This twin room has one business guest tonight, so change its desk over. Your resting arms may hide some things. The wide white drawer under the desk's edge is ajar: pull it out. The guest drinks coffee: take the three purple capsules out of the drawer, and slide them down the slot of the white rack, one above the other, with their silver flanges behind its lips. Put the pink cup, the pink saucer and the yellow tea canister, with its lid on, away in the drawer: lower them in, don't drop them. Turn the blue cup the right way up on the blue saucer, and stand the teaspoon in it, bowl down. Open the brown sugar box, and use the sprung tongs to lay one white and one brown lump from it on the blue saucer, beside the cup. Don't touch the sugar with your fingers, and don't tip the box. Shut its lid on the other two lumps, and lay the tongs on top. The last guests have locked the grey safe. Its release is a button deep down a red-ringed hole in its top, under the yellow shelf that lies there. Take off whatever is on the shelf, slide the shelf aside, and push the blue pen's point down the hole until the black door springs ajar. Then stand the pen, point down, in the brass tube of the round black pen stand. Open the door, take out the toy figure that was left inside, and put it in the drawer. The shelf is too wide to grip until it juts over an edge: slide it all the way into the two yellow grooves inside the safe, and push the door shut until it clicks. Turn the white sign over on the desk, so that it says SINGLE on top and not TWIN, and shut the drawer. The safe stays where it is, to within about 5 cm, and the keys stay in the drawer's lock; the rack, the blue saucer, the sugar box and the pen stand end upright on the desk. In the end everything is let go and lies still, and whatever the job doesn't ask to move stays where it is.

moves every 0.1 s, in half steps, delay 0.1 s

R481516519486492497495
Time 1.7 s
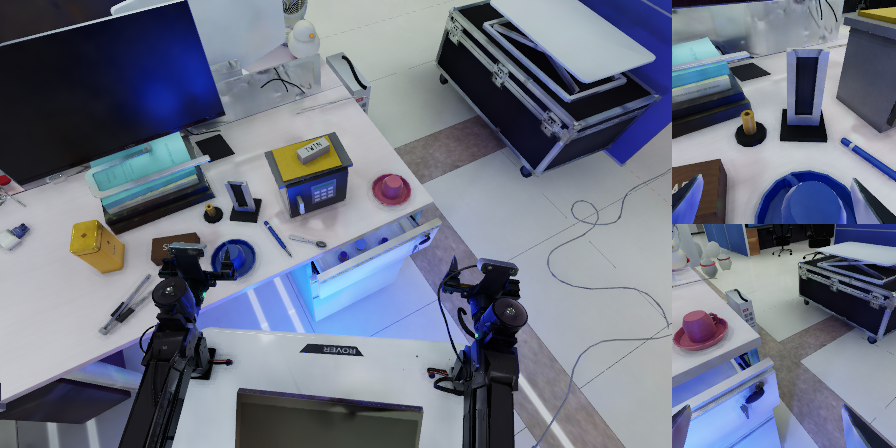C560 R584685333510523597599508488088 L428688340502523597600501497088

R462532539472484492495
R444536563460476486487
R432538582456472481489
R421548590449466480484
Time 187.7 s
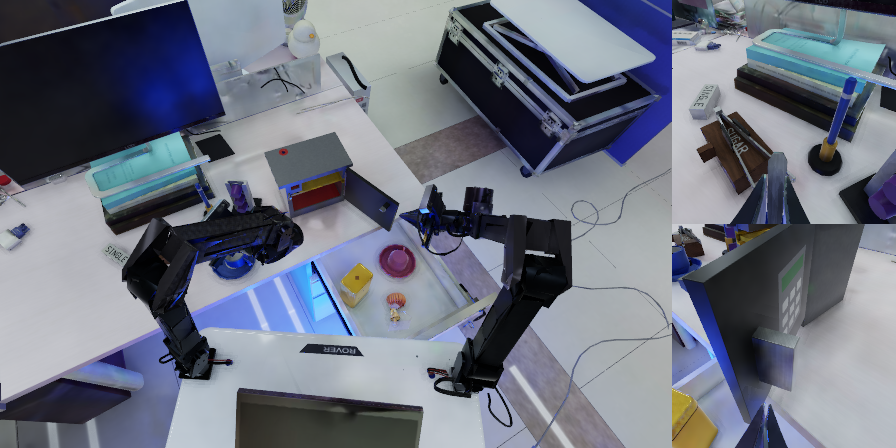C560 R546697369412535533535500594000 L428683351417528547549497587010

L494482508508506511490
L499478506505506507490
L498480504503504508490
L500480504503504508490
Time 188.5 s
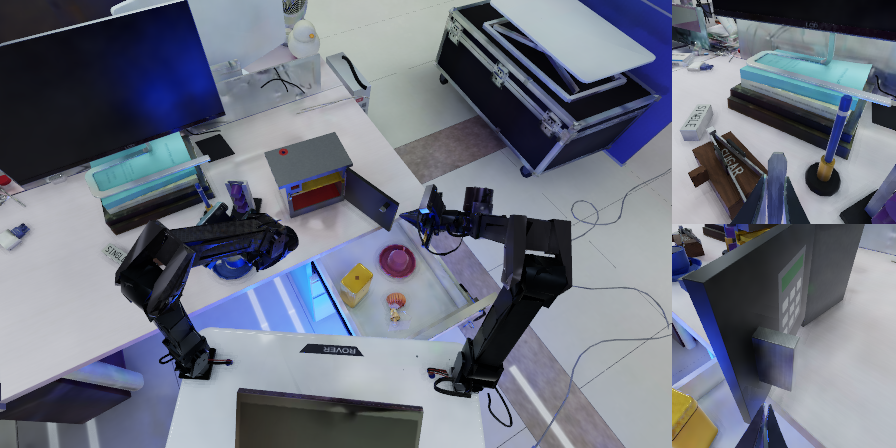C560 R546697369412535533535500594000 L426681352417520552552496585010

hold
hold
hold
L504518497
L508536497
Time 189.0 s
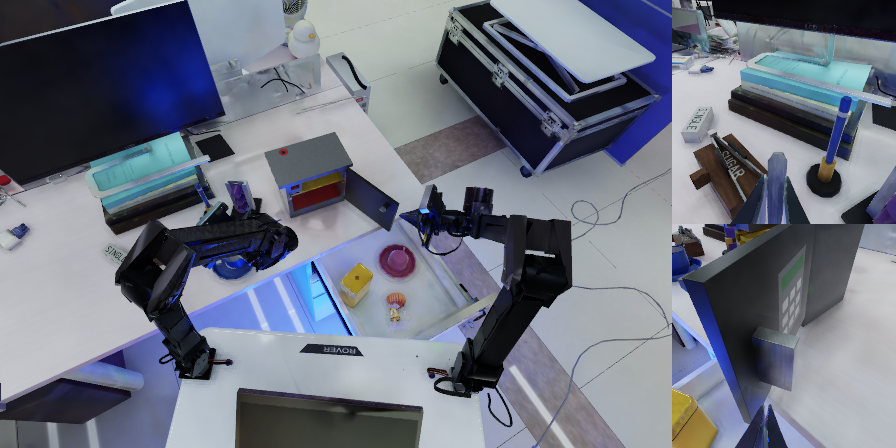C560 R546697369412535533535500594000 L426681352417519552553497585010

L510550494
L513552493
L511548492
L508546493
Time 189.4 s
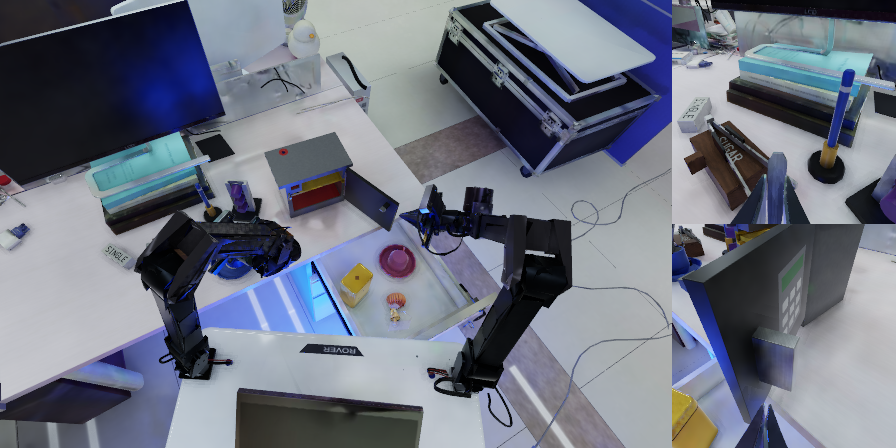C560 R546697369412535533535500594000 L428689351417517553553498585010

L506540492
L504536493
L503522495
L501514494
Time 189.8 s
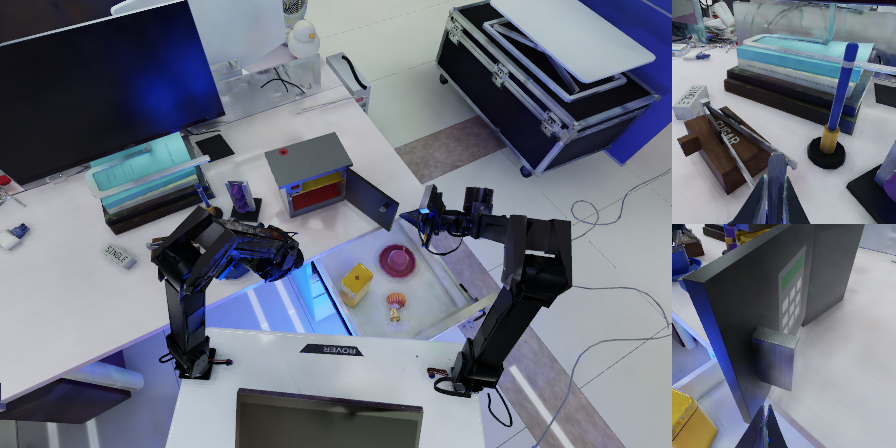C560 R546697369412535533535500594000 L429694350417517553553497585010

L500510496
L498508495
L498508495
L498508495
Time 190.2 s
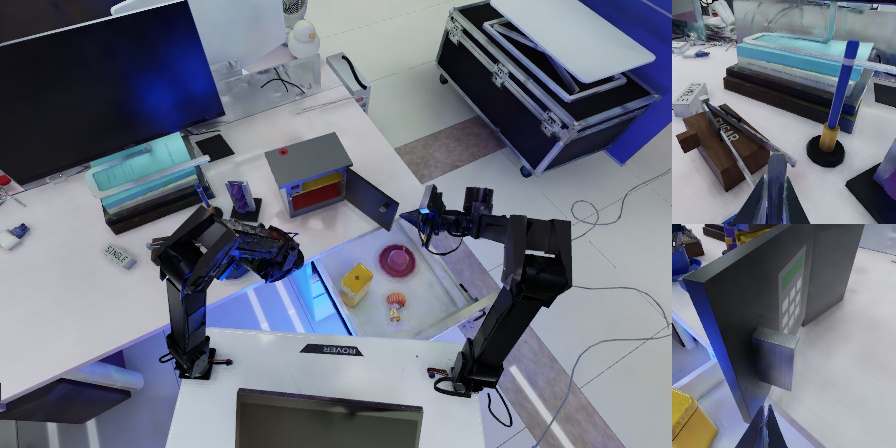C560 R546697369412535533535500594000 L429695350417517553553496585010

L499506497
L499504497
hold
hold
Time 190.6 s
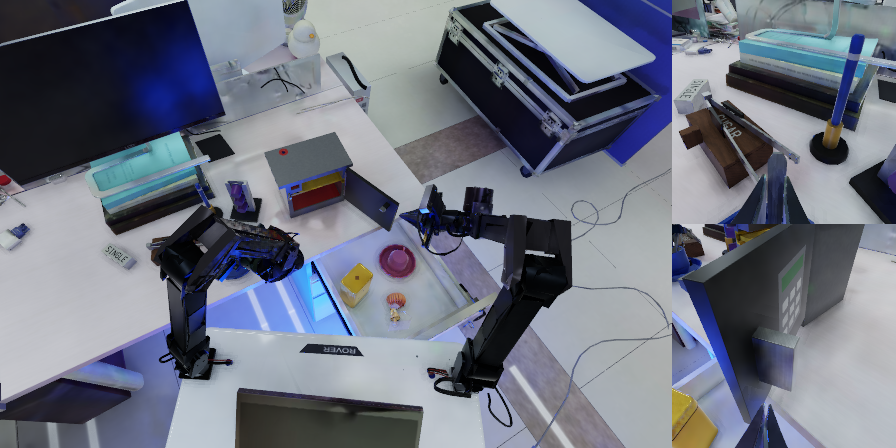C560 R546697369412535533535500594000 L429696350417519552552496585010

hold
R475500496 L500500500500500500518
R453500491 L500500500500500500518
R439498475502512501500 L504476497500500500521
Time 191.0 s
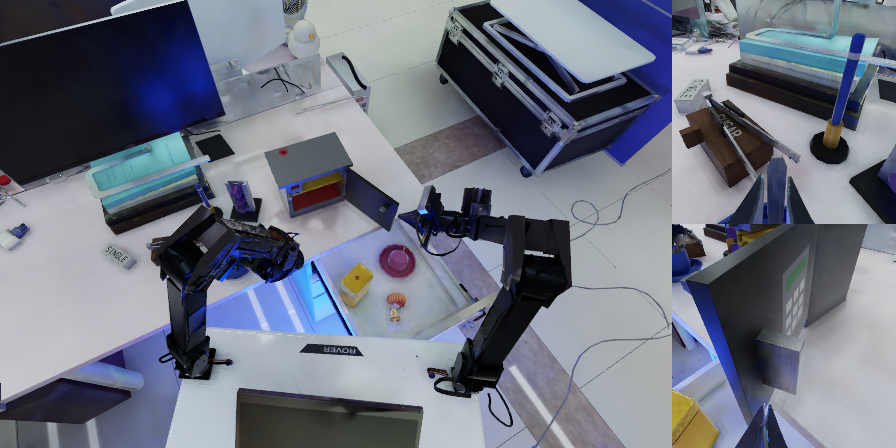C560 R544697368412534532535501594000 L429696350417519552552496585019

R443496463502524501500 L506452497500500500510
R438492463502532501500 L497426485494506495517
R436490471504536502500 L485414472489510490513
R432490478504536502500 L458432451474524480517
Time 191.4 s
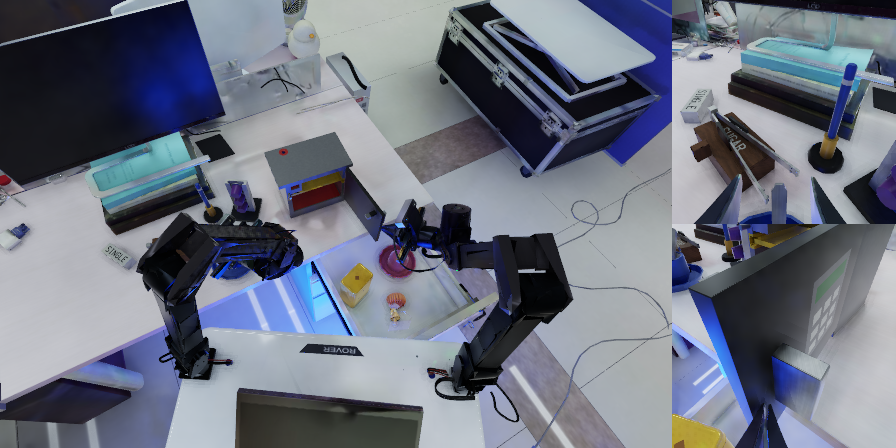C560 R531698358417535543546501589000 L429686348418522553554495584043

R431488484503538504500 L434458432463536472512
R429488492503538504500 L434474436459542470514
R428488499503540504500 L444478443458544476509
R428490507503540504500 L462486457466538482509
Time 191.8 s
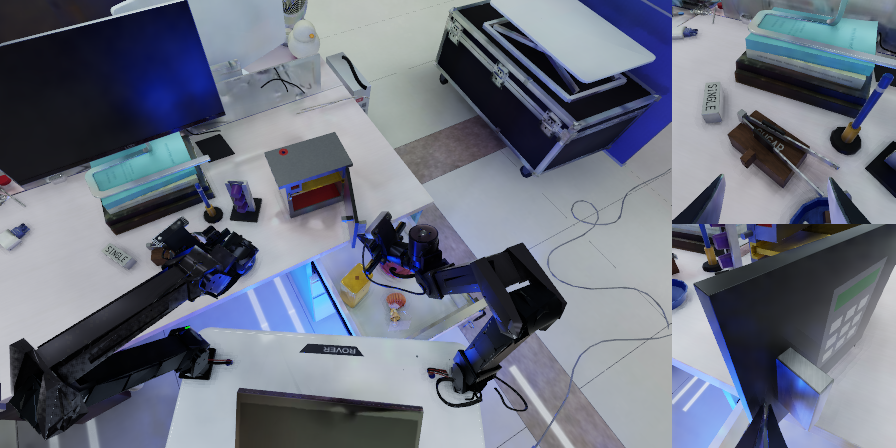C560 R516698353427536558562500578000 L416676335437548561568496573063

R430492513503540504500 L474490468474530489505
R432492523503540504500 L491494486485520494500
R433492528503540504500 L502494501496512500500
R436496536501540503500 L506494505
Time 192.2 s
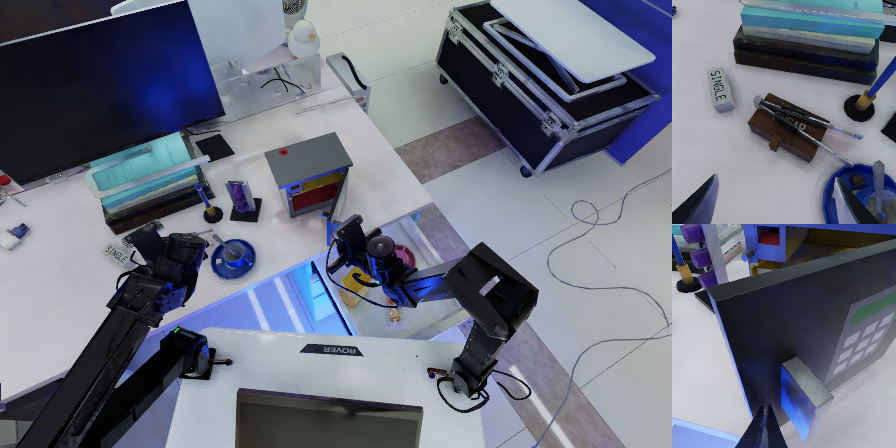C560 R499697355440535572577500564000 L411675328450561561577500563069

R438498540501540503500 L503492506
R444498550500540500500 L502492505
R449498554500540500500 L500492504
R458500555500536500500 L502494505
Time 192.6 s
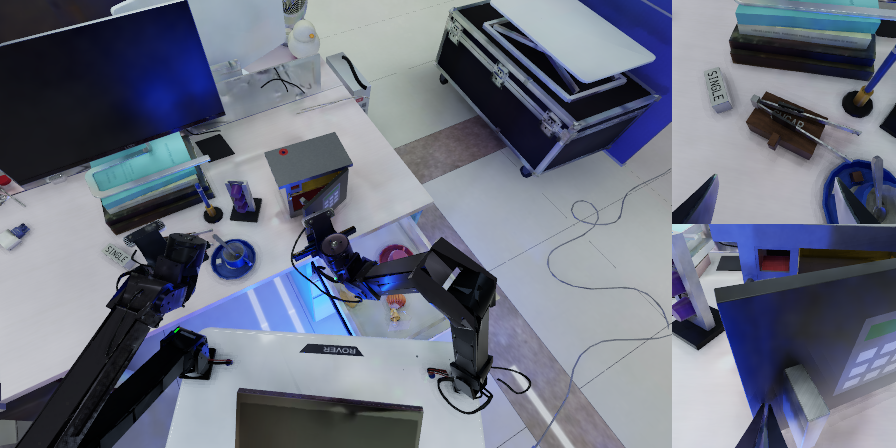C560 R485697362457534583589500546000 L411675329451562561578501562069

R467502550500532500500 L502494505
R480500542500526500500 L500496504
R489500535502522501500
R494498529502518501500
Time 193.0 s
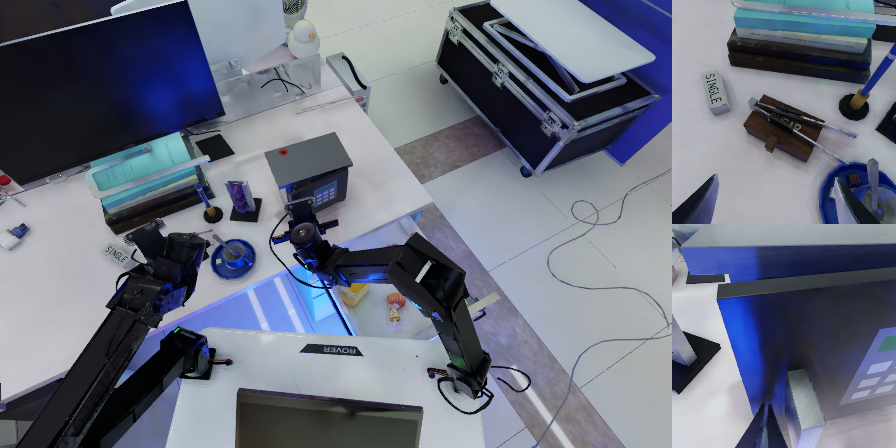C560 R477697371470535589595500532000 L411675329451561563579500562069

R496498525503514499500
R494496524502512501500
R491496525502512501500
R498496517501508503500
